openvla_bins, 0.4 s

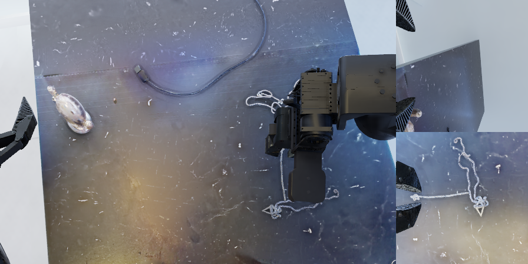R 161 37 890, 0 30 96, -100 -7 2, 17. L -348 -78 844, 12 -82 56, 99 11 -4, 95. Camera 899, 0 -30 -95

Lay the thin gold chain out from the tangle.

128 131 134 128 128 128 46 128 128 128 128 128 128 255
